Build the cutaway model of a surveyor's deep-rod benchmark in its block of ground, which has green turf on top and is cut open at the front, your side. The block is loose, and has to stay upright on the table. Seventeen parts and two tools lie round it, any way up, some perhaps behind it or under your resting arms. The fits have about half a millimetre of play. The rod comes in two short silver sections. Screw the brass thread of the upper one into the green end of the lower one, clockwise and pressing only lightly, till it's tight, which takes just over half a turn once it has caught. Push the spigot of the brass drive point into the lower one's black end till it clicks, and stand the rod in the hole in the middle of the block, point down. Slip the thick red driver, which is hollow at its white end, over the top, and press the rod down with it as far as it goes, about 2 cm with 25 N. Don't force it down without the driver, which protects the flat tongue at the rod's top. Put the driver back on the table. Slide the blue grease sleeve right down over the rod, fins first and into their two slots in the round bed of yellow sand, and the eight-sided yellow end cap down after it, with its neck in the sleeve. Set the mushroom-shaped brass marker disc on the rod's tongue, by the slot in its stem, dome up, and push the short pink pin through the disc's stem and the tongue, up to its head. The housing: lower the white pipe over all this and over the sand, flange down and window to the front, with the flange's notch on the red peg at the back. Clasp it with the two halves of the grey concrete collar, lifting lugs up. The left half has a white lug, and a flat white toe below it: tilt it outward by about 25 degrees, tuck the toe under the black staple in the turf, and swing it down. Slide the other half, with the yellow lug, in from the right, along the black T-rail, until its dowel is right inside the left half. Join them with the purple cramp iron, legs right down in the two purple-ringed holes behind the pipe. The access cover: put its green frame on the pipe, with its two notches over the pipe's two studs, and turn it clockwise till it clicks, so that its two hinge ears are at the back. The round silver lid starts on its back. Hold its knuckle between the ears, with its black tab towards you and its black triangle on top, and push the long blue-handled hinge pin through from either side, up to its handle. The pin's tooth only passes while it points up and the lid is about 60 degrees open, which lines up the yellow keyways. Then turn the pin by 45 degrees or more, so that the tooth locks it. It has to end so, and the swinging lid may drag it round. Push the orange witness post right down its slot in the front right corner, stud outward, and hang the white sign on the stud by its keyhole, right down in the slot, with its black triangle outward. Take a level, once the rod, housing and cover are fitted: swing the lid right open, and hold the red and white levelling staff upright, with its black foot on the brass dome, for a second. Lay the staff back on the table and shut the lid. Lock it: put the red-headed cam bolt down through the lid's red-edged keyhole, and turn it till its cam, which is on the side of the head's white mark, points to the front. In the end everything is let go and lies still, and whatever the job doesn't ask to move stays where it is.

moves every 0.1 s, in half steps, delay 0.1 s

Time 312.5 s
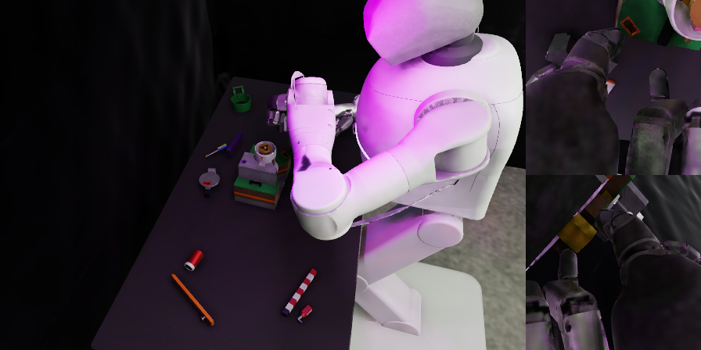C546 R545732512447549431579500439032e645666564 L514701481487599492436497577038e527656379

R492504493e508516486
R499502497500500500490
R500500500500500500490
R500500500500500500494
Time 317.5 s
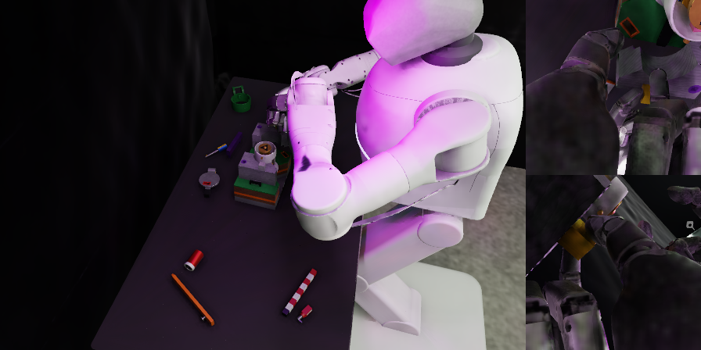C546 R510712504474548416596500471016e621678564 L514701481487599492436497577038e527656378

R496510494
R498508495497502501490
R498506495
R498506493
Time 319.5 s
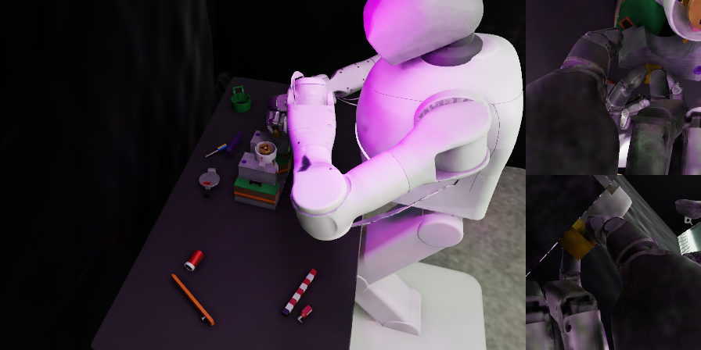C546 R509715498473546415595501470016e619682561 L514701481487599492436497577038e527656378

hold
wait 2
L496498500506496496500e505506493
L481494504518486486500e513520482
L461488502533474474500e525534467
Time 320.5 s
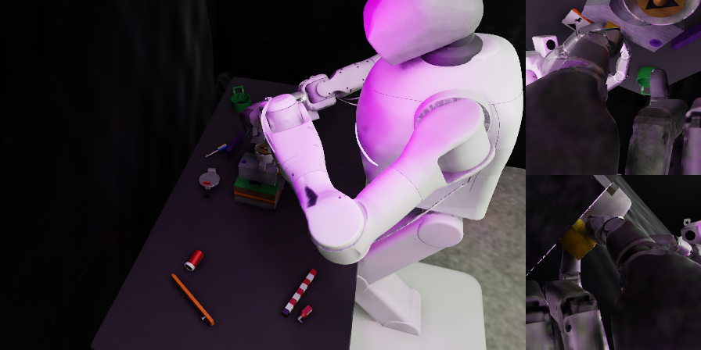C546 R509715498474547416596501471016e619682561 L497696478508595531414490550038e537666367

L393486410539454487500e553522450
L416492417528462494500e543512461
L450496445516476498500e526506478
L483498478507492498500e510502491
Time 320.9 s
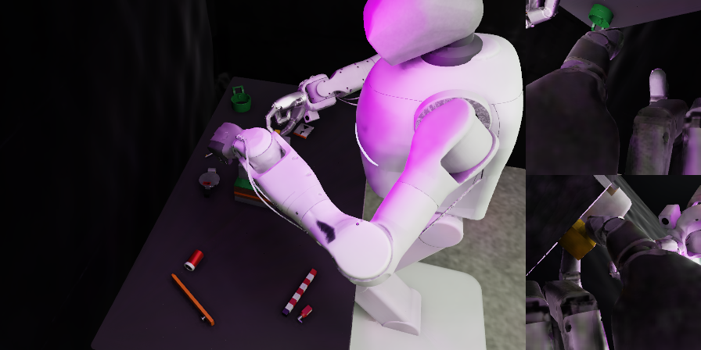C546 R509715498474547416596501471016e619682561 L477693461501583556403488519038e546670358

L497500497
hold
hold
hold
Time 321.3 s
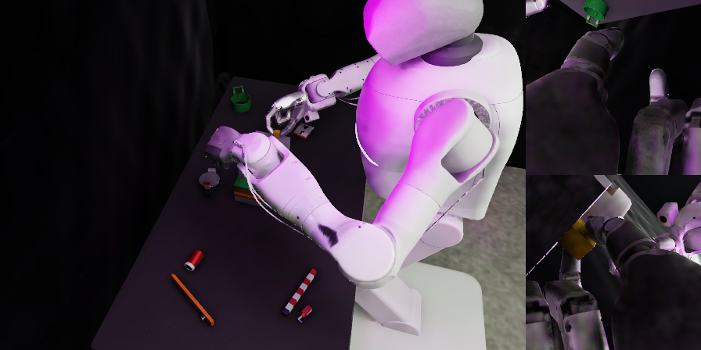C546 R509715498474547416596501471016e619682561 L475693460500582558402488517038e548670357

L506518500503498493500e503500499
L522564493508496473500e509500493
L536616477513490454500e516500485
L545646460517480444500e521498478
L545650444514472446500e523496479
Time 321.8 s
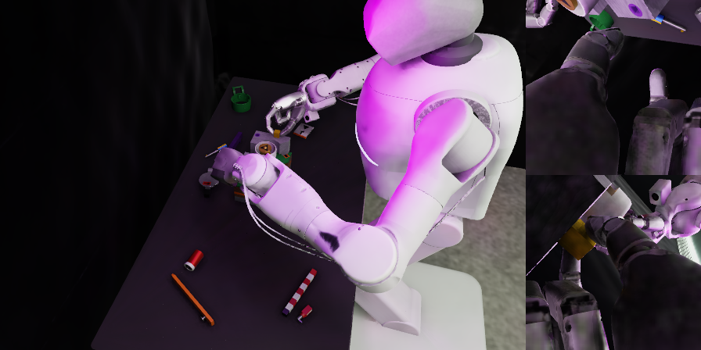C546 R509715498474547416596501471016e619682561 L481710457516574565401512511038e550670355

L537626441508470456500e520496482
L523580455503480471500e513498488
L510532480500492489500e504500495
L501506496
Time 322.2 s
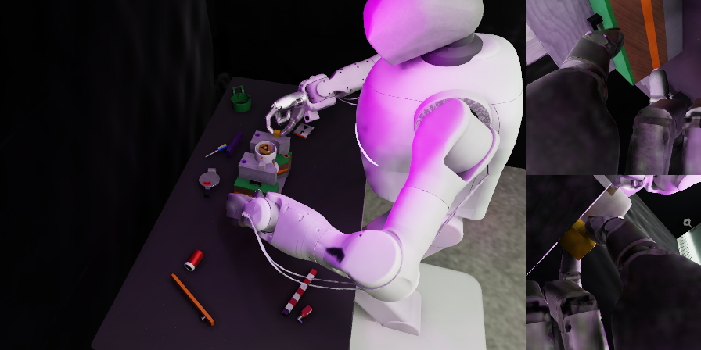C546 R509715498474547416596501471016e619682561 L487732447524565572408538496038e553670352

hold
hold
hold
L503502508500500500484
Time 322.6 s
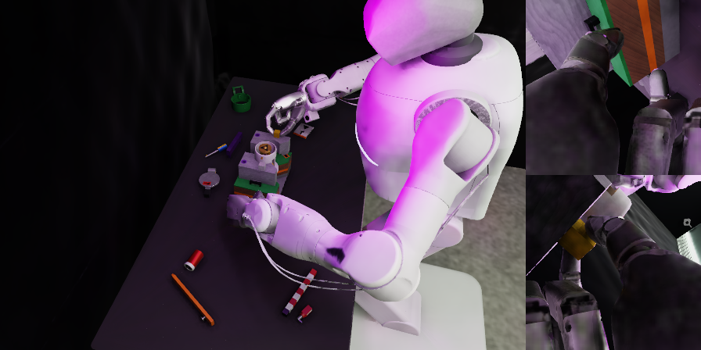C546 R509715498474547416596501471016e619682561 L487733447523565572408538496038e553670352

L506506517501500498484
L507508520500502500479
L507508520500500500487
L507506520500500500495
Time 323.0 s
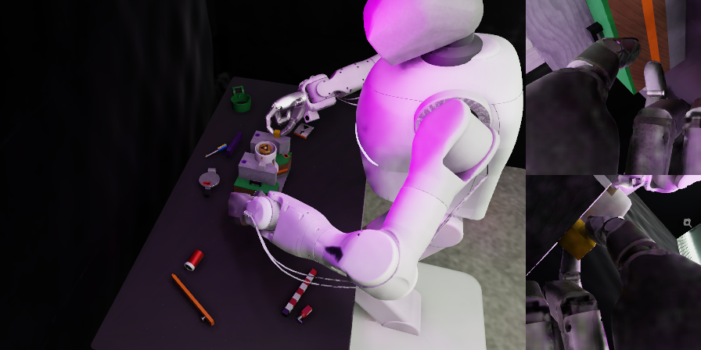C546 R509715498474547416596501471016e619682561 L489734450524565572408538496010e553671353

L507506520
R498500493 L504504512
R496500488503502499490 L500502504
R497502486
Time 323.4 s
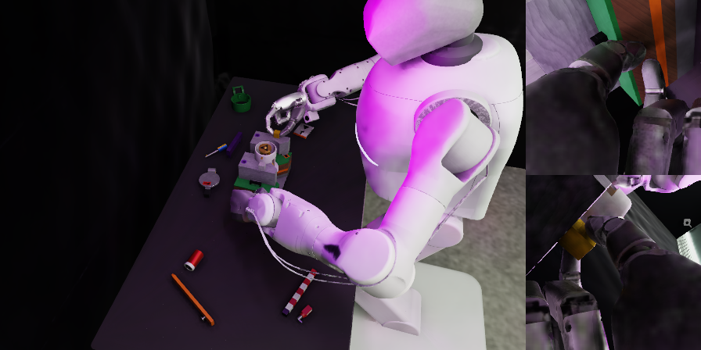C546 R509715497473547416595501470016e618682560 L490734453524565572408538496006e552672355

R497502486
R496500483
R496500483
R497502490
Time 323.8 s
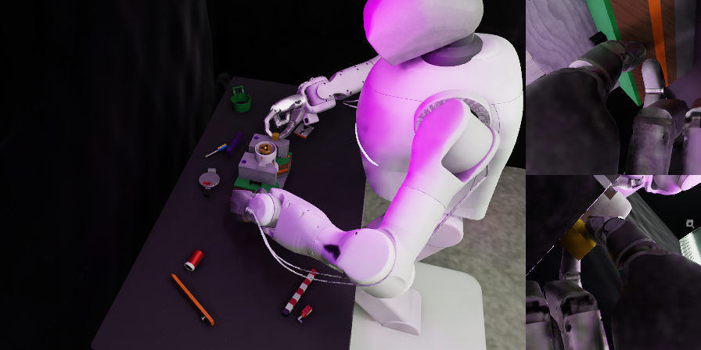C546 R508715494473548416595501470016e617683559 L490735453524565572408538496006e552673355

R497502490
R498500489
R497500490
R497502490
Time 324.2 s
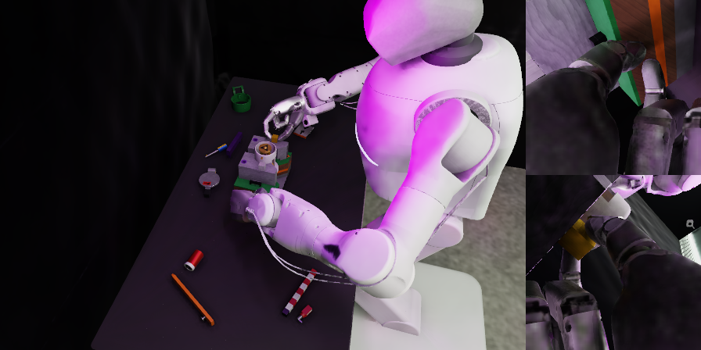C546 R507715492473548416595501470016e616684558 L490735453524565572408538496006e552673355

R497502490
R498500493
R498500493
R498502493
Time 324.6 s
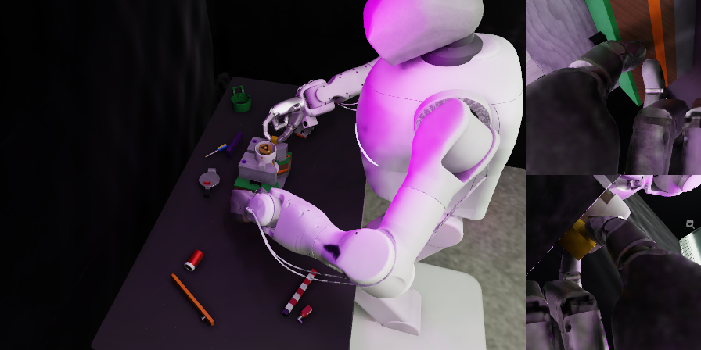C546 R507715490473548416595501470016e616685557 L490735453524565572408538496006e552673355

R498502493
R498500493
R498500493
R498502493
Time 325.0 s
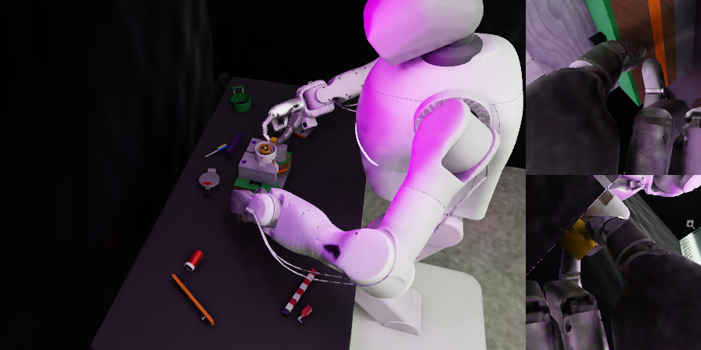C546 R506715489473548416595501470016e615686557 L490735453524565572408538496006e552673355

R498502493
R500500496
R500500496
R498502493
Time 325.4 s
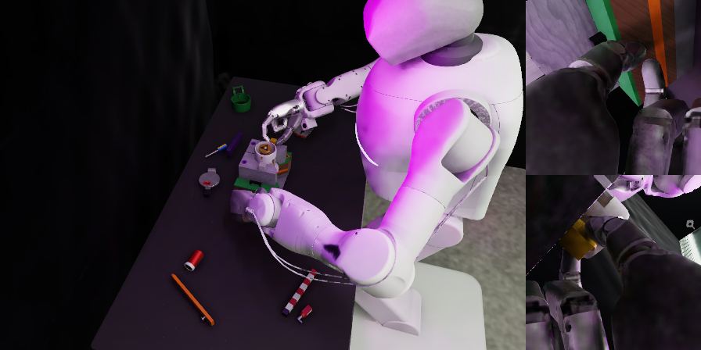C546 R506715488473548416595501470016e615686556 L490735453524565572408538496006e552673355

R498502493
R498500493
R500500494
R501502496
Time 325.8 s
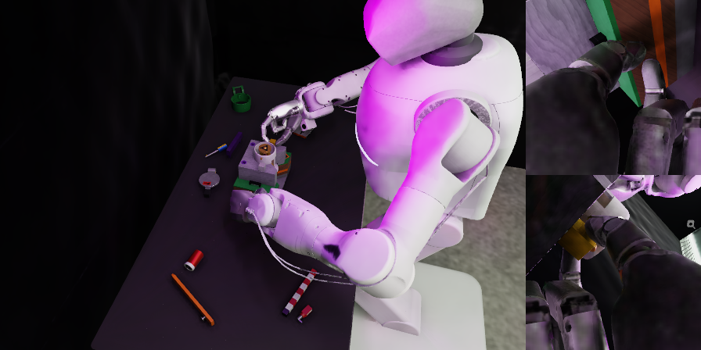C546 R505715487473548416595501470016e614687556 L489735453524565572408538496006e552672355

hold
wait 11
R501500496501500498514 L498496489
R501500496501500498506 L493492478
L490492477
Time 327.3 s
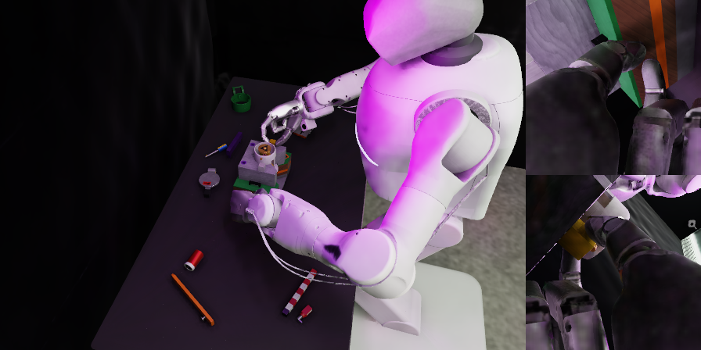C546 R505715487473548417595501469018e614687556 L490734452525565572408539497006e552672354

R500502500500500500511 L490492477
R500500500500500500512 L490490477
R500500500500500500506 L491492479
L494496489
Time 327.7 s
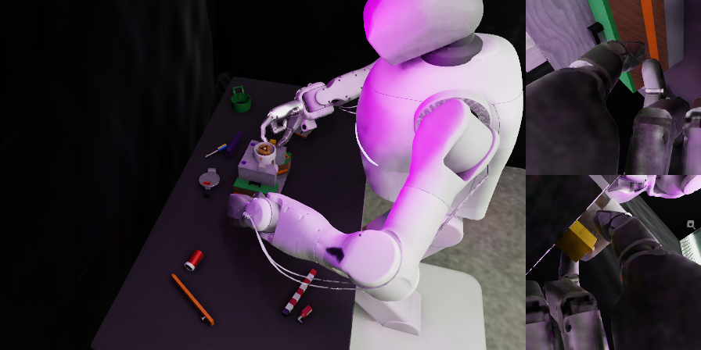C546 R505715486473548416595501470029e614687556 L488733447525565572408539497006e553670352

L496498494
R503496510 L497498497
R507494515 L496498499
R509494516
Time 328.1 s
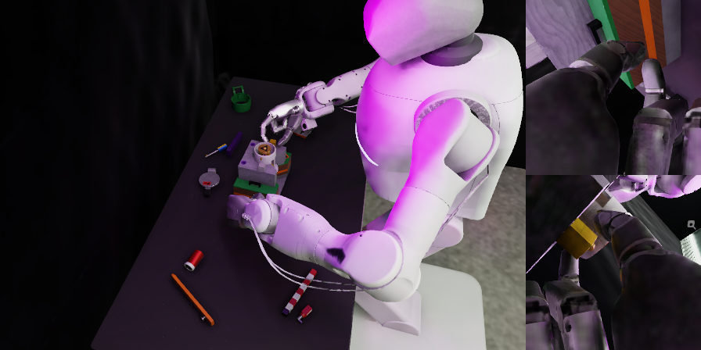C546 R506714487473548417595501470029e615686556 L488732446524565572408539497006e553669352

R508494514
R506494513
R506494511
R506496511
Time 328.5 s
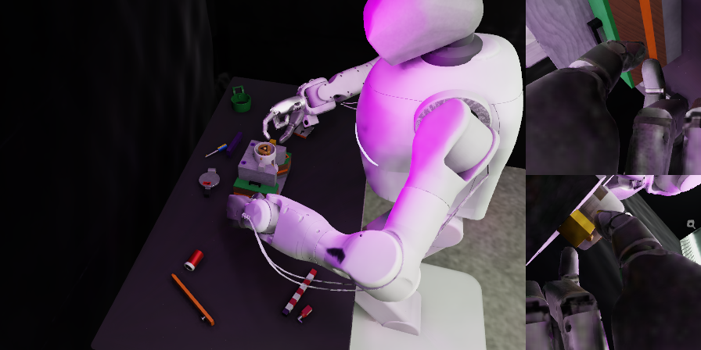C546 R507713490473548417595501470029e616685558 L488732446524565572408539497006e553669352

R505496508
R503496508
R503496508
R503498508
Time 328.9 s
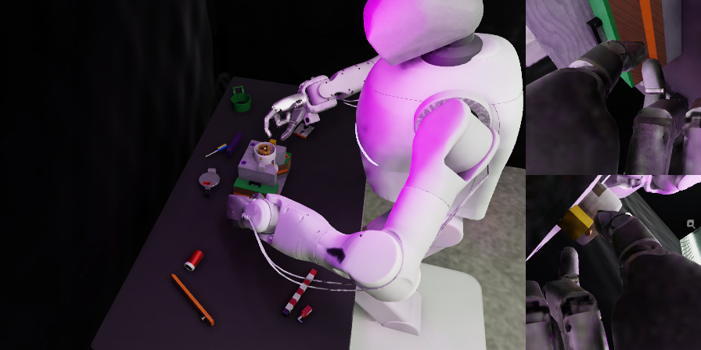C546 R508712492473548417595501470029e617683559 L488732446524565572408538496006e553669352

R504498506
R504498506
R502496505
R502496505
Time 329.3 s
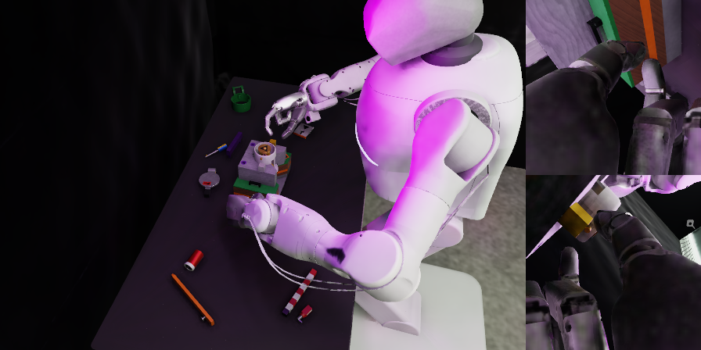C546 R509712494473548417595501470029e618682560 L488732446524565572408538496005e553669352

R504498506
R504498506
R502496505
R502496507
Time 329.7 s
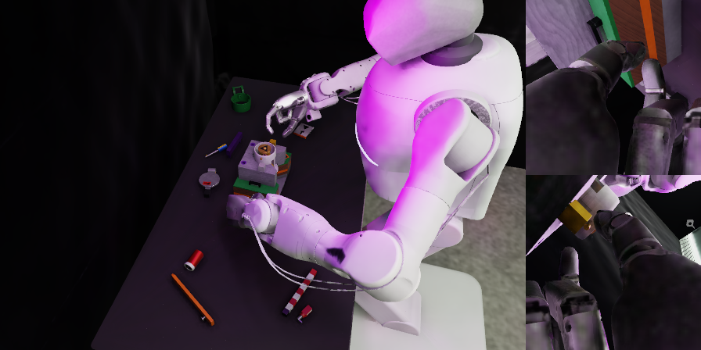C546 R510711495473548417595501470029e619681561 L488732446524565572408538496005e553669352

R503498508
R502498505
hold
hold
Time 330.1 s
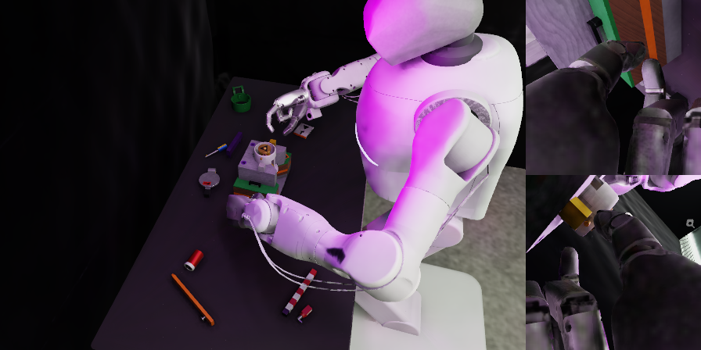C546 R510711496473548417595501470029e619681562 L488732446524565572408538496005e553669352

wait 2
R494508504503500499500e494500500
R474530518510502495500e475502499
R448556536520502493500e451504499
R429572552530502490500e430500497
R416576569535504488500e416494496
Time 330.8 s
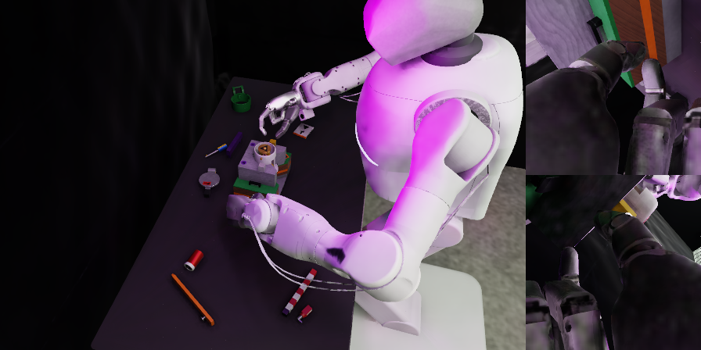C546 R502720502475558423595500469029e612681561 L488732446524565572408538496005e553669352

R411568582539504487500e412486494
R413552589541504488500e412478494
R422532588536506490500e423472494
R439516575528506494500e442474495
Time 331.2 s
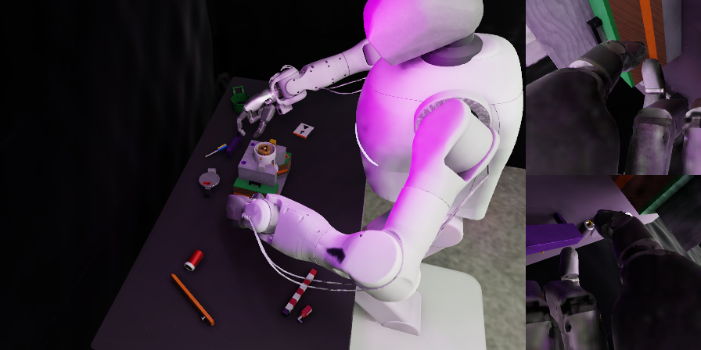C546 R484733520479580443594500466029e595678560 L488732446524565572408538496005e553669352

R464506548519504496500e465482497
R487502517507502498500e487494499
hold
hold
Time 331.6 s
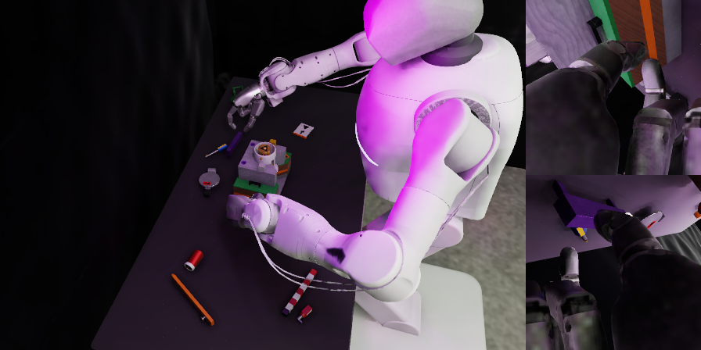C546 R478735528480586453593502463029e588674560 L488732446524565572408538496005e553669352

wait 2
R498510495
R495520490499498497500
R494520487
R494516489
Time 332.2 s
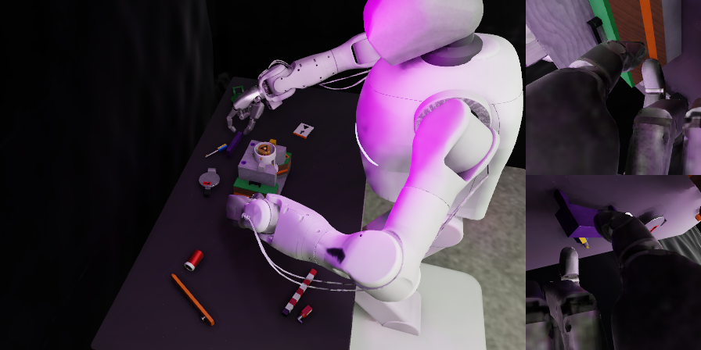C546 R477737527481586453593501464029e586675558 L488732446524565572408538496005e553669352

R495516490
R497510492
R498510493
R497512492
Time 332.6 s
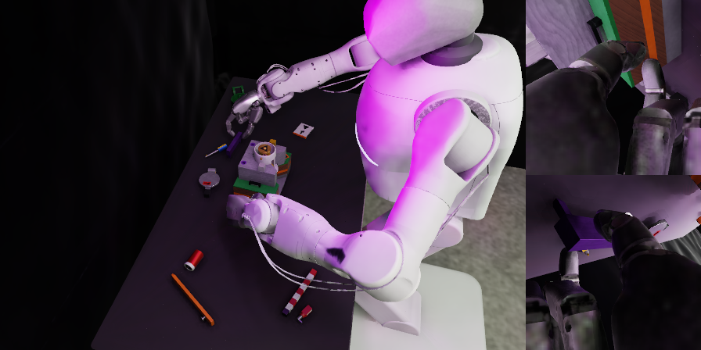C546 R477740525481586452593500464029e585676556 L488732446524565572408538496005e553669352

R497512492
R497504497500500500487
R498500499500500500487
R500500500500500500492
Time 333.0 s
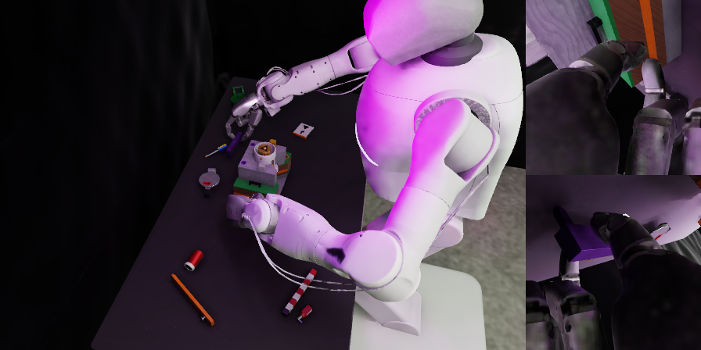C546 R476742524481586452593500464021e584677555 L488732446524565572408538496005e553669352

hold
R500500500500500500484
R500500500500500500485
R500500500500500500490
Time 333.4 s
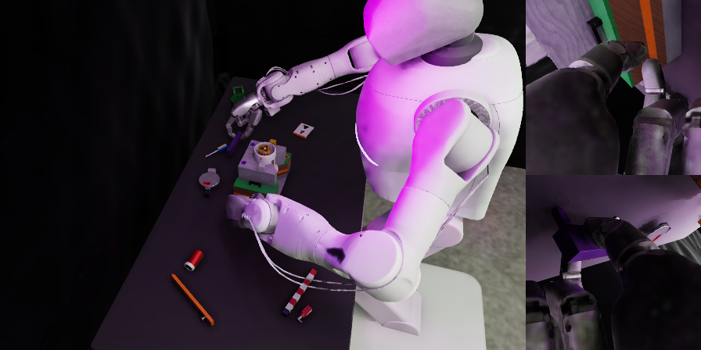C546 R476742524481586452593500464012e584677555 L488732446524565572408538496005e553669352

R500500500500500500490
R500500500500500500490
R500488500
R500476500
R499470502
R500470500
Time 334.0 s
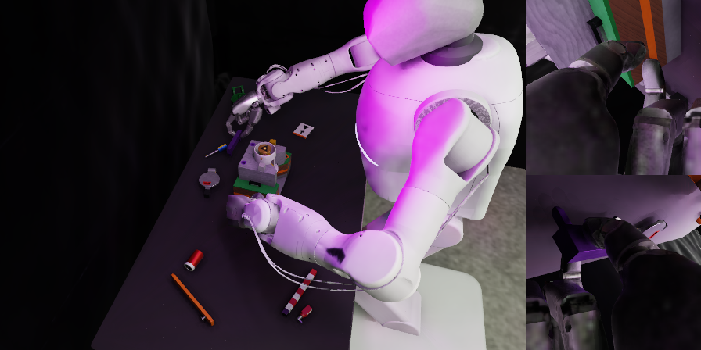C546 R476739524482586453593500464012e585676556 L488732446524565572408538496005e553669352

R500482500
R499494502
hold
hold
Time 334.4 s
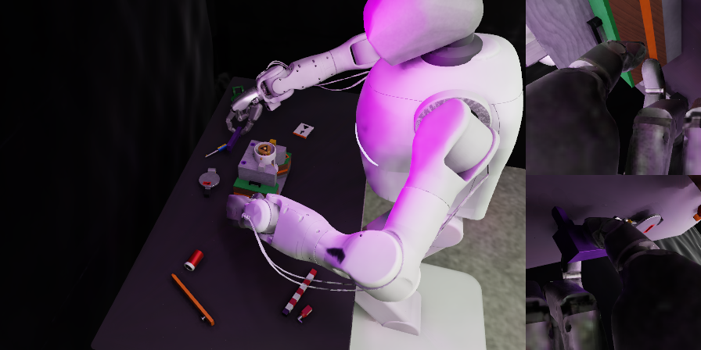C546 R476736524482586453593500464012e585675557 L488732446524565572408538496005e553668351

hold
L503460508504506500500e497486492
L514370525513522499500e491454479
L535310531518534498500e492434471
L540346519513530501500e498446476
L520436503504514501500e500476489
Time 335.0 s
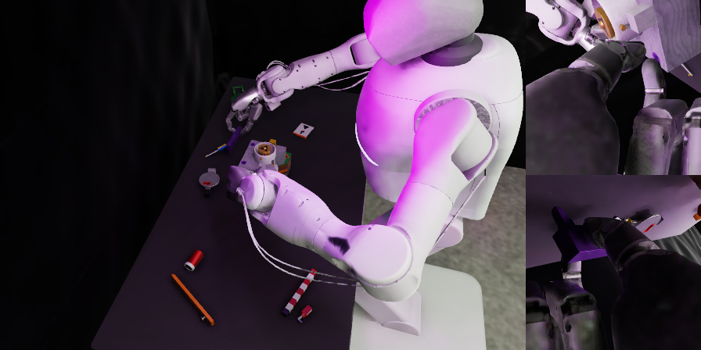C546 R476736524481586453593500464012e585675557 L493705451537557573409539516005e552661348

L503490499
hold
hold
hold
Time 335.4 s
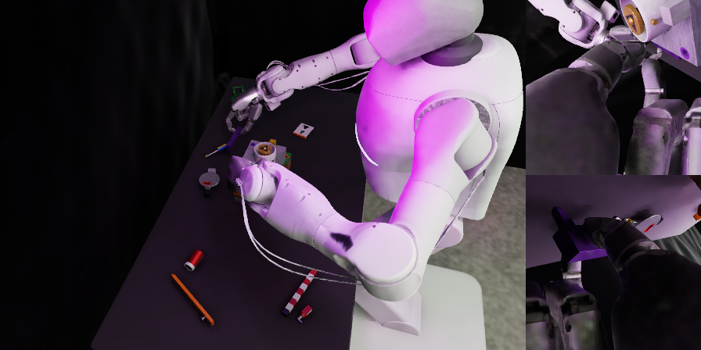C546 R476736524481586453593500464012e585676557 L494700451540557572410538519005e552658346

R499490487498500499490e499502497
R497468456495498496490e498506495
R500438421491494495490e498510489
R505410401491492495490e497514486
R514394401493492495490e498518482
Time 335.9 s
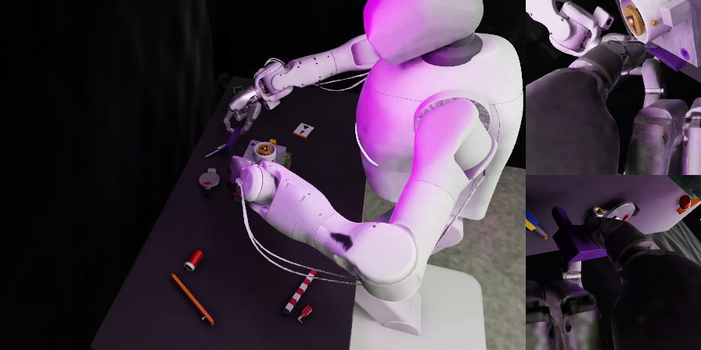C546 R476726513485585449594496467012e585677556 L494700451540557572410539519005e552658346

R524388415496490499490e500518483
R529396436502490501490e499516485
R526416459504494501490e499512487
R517450477e501508492
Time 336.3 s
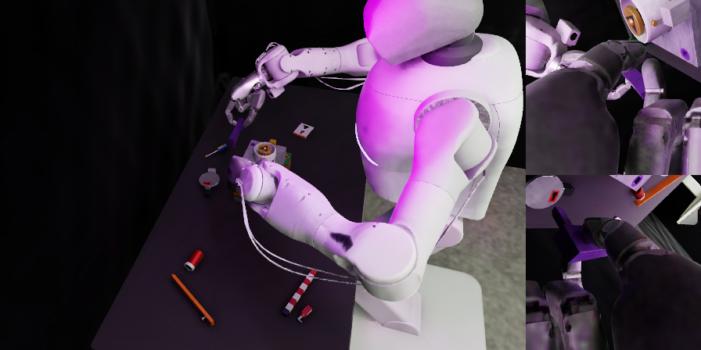C546 R481703497490584447596495473012e585680553 L494700451540557572410539519005e552658346

R507484492e501504496
R501498498
hold
hold
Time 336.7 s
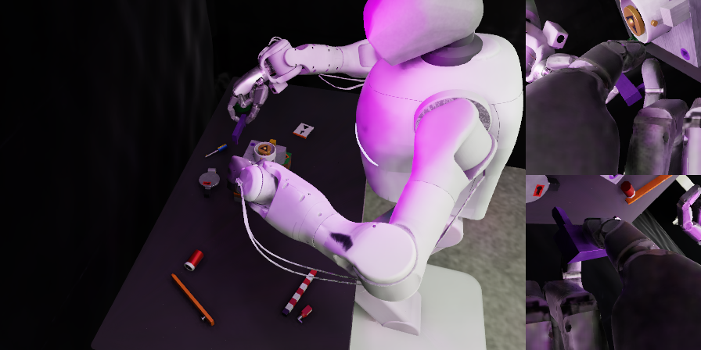C546 R483699495490584447596495474012e585682551 L494700451540557572410539519005e552658346

hold
R505506493501498503490e505508493
R515520478503498503490e514530475
R526532465505500504490e527554452
R530534466505504504490e538562440
R528530477503508503490e539554442
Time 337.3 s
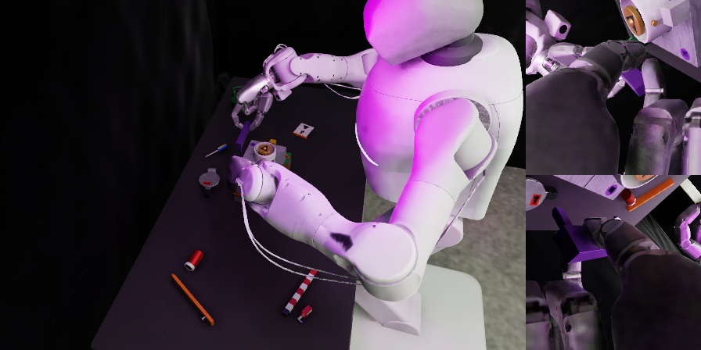C546 R486704490487586450596499473012e589688546 L494700451540557572410539519005e552658346

R518520487501506503490e529534462
R506508496e510512485
hold
hold
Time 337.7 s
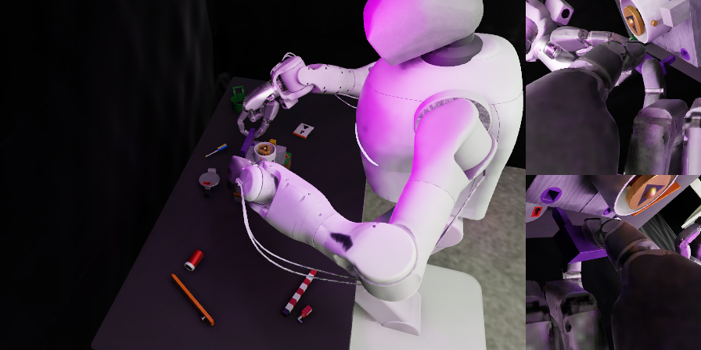C546 R489708488485586452595500470012e594695538 L494700451540557572410539519005e552658346

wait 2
R501508498502504501490
R501514496501508503490
R501514496501508503490
R501508498e509514476
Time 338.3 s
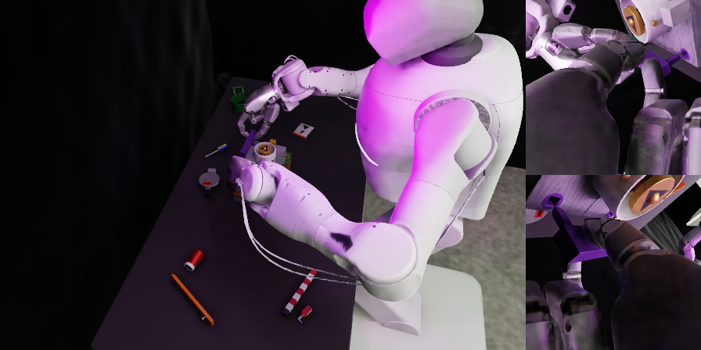C546 R490709487482586453594501467012e595696537 L494700451540557572410539519005e552658346

R501506498e508514473
R501508498
R500510500
R500510500
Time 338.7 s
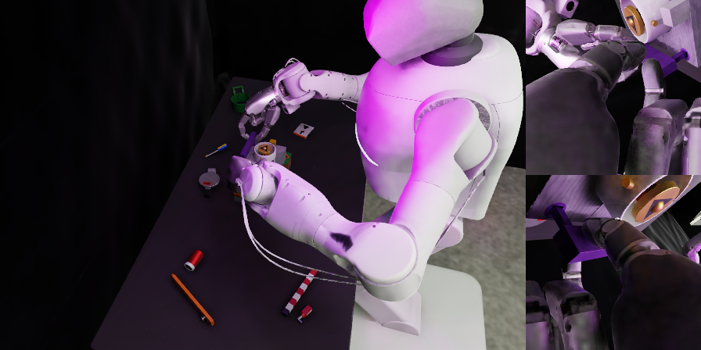C546 R490711487481586453594502466012e597698534 L494700451540557572410539519005e552658346

R500506500
R500506500e505510481
R500508500e507510477
R500510500
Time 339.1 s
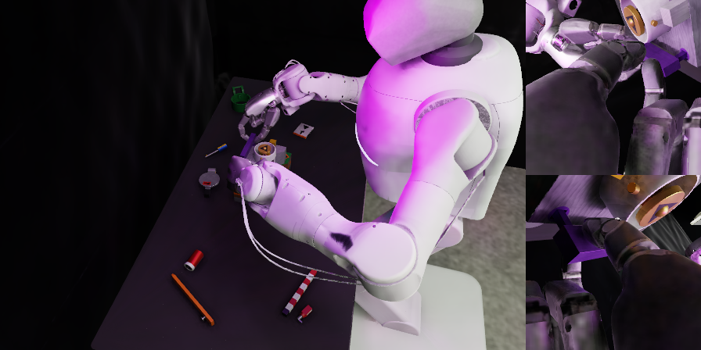C546 R489712487481586453594502466012e597699532 L494700451540557572410539519005e552658346

R502510501
R502508501
R500508500
R500508500
